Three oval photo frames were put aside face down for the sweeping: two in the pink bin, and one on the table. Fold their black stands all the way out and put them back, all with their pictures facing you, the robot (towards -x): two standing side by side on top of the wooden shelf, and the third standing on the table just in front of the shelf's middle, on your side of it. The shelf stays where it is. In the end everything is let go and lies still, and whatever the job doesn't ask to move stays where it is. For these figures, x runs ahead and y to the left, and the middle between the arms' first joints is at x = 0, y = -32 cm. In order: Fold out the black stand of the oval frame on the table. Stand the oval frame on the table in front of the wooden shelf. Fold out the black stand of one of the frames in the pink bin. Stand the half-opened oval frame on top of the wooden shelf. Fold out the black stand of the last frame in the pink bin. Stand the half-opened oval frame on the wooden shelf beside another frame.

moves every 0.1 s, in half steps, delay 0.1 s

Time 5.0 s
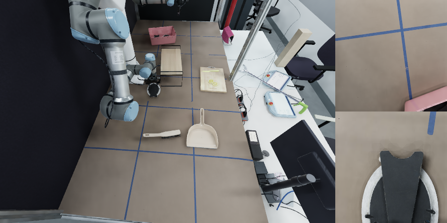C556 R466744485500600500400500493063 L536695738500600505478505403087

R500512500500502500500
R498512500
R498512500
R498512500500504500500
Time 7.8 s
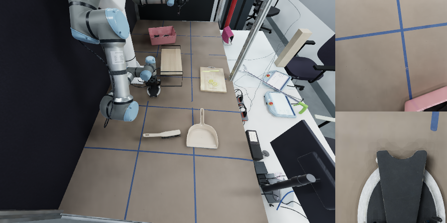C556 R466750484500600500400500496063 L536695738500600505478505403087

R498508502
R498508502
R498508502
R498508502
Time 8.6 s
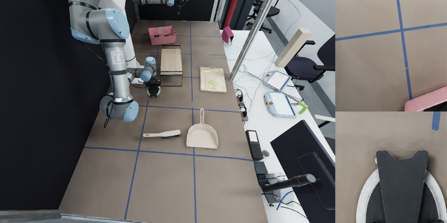C556 R466751484500600500400500496063 L536695738500600505478505403087

R499506504
R499508504
R500500500
R500500500
R499498496
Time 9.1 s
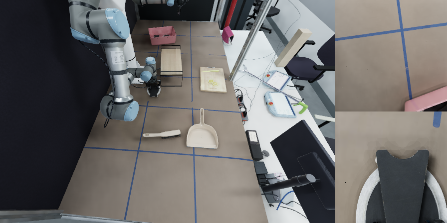C556 R466752485500600501400500496064 L536695738500600505478505403087

R499496496
R499494496
R499492496
R500492498
R500490498
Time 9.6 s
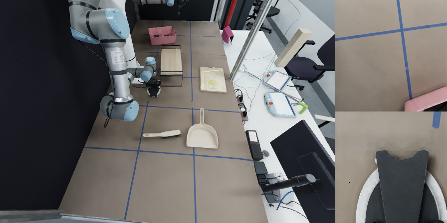C556 R466751485500600500400500496063 L536695738500600505478505403087

R500490498
R500492498
R500494498
R500496498
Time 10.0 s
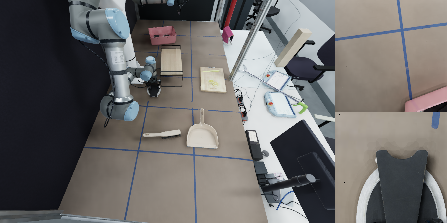C556 R466751485500600500400500496063 L536695738500600505478505403087

R499496496
R502496498
R502498498
hold
hold
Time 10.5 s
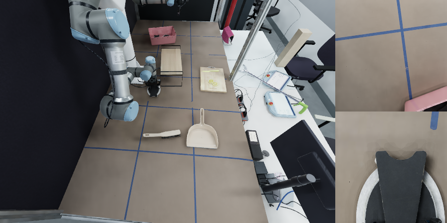C556 R466750485500600500400500496063 L536695738500600505478505403087

hold
R502500500500500500460
R502500500500500500460
R500500500500500500460
hold
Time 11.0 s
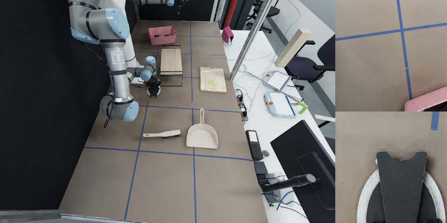C556 R466750484500600500400500496056 L536695738500600505478505403087

R500500500500500500460
R500500500500500500460
R500500500500500500460
R500500500500500500460
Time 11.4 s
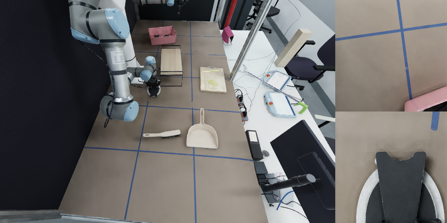C556 R466750484500600500400500496041 L536695738500600505478505403087

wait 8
R500496500
R500494500
R498478498
R498462498
R497438494
R497418490
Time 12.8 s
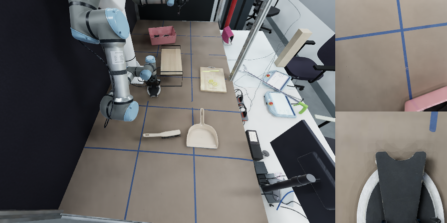C556 R466748484500600500400500496041 L536695738500600505478505403087

R496402488
R496390486
R492388485502496500490
R490388485502494502490
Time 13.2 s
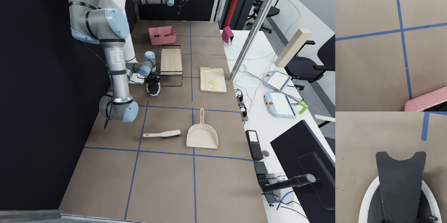C556 R466737483500600500400500496041 L536695738500600505478505403087

R478404487509480505490
R468420488515466508490
R452444488524448513490
R440462490530432516490
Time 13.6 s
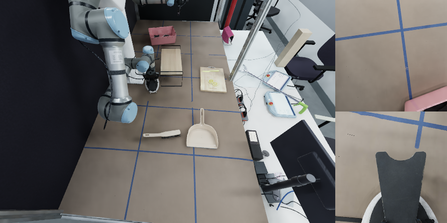C556 R463725481498600503401499488041 L536695738500600505478505403087

R432476493537420519490
R426484494539412521490
R426488494541412521490
R426492494539412521490
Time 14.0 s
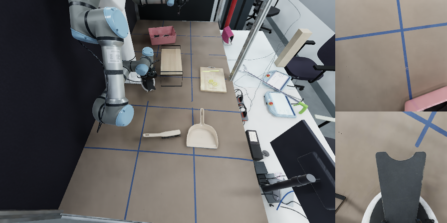C556 R456722480488598515409495458041 L536695738500600505478505403087

R432498491541418523490
R440504490542424525490
R460514487540442529490
R478522485539456533490
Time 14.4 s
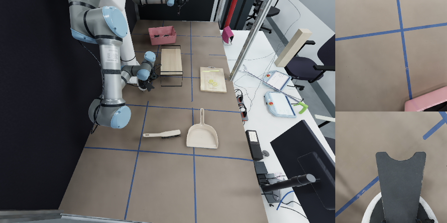C556 R447722480472593524430497429041 L536695738500600505478505403087

R499526480537474535490
R517528475533484538490
R531526474531492536490
R538524470529496536490
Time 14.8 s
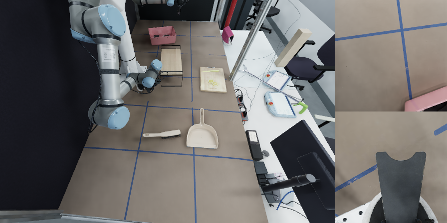C556 R446725477455583532441499419041 L536695738500600505478505403087

R542522470527498533490
R544520468524500531490
R544518470517500524490
R544518468512500516490
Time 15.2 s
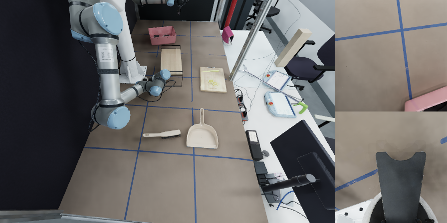C556 R451728474443572541442500419041 L536695738500600505478505403087

R541516472508500511490
R539516474505500505490
R530514480
R524510485
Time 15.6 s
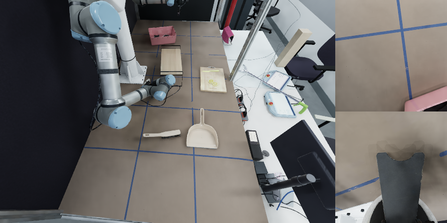C556 R456730470439567543442500419041 L536695738500600505478505403087

R515506490
R509504495
R506502497
hold
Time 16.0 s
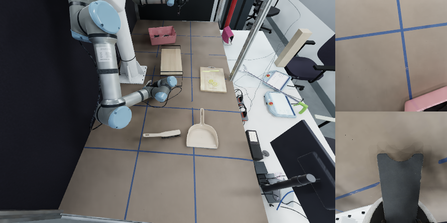C556 R458731469439566544442500419041 L536695738500600505478505403087

hold
hold
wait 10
R500500500500500500523
R500500500500500500523
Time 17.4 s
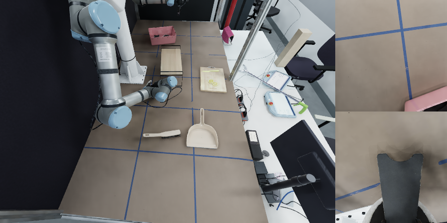C556 R458731469439566544442500419041 L536695738500600505478505403087

R500500500500500500523
R500500500500500500523
R500500500500500500516
hold
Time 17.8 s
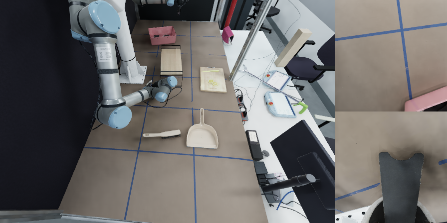C556 R458731469439566544442500419063 L536695738500600505478505403087

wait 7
R502498500
R504496497
R511488492
R516480488
R528466480502496498500
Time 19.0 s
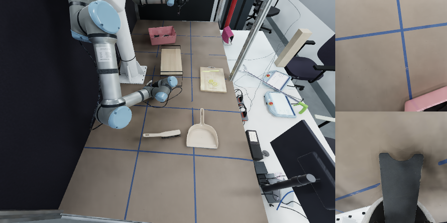C556 R459731468439566544442500419064 L536695738500600505478505403087

R537454473503492495500
R540440468510476486500
R540430468519462475500
R534424471527442464500
